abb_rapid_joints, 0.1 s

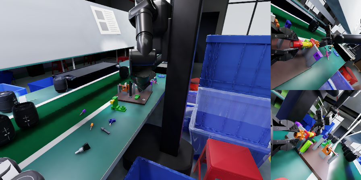R joints 10 -33 13 -67 -16 5 98, 133 -194 98, -29 94 -18, 66 6 -75, 20. L joints 23 44 -53 -102 -46 -10 12, 110 -23 105, 42 -83 -37, -74 -8 -66, 26. Camera -341 1039 533, 40 -83 -38, -90 -43 0
T_ROB_R: MoveAbsJ [10.0,-33.4,13.1,-67.4,-16.3,5.1,97.8], vmax, fine, tool0;
T_ROB_R: g_MoveTo 19.9;
T_ROB_L: MoveAbsJ [22.5,44.2,-53.1,-102.4,-46.2,-10.2,12.4], vmax, fine, tool0;
T_ROB_L: g_MoveTo 25.8;

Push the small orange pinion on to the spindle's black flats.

T_ROB_R: MoveAbsJ [9.8,-35.3,16.7,-68.7,-18.8,5.2,95.4], vmax, fine, tool0;
T_ROB_R: g_MoveTo 0.0;
T_ROB_L: g_MoveTo 0.0;
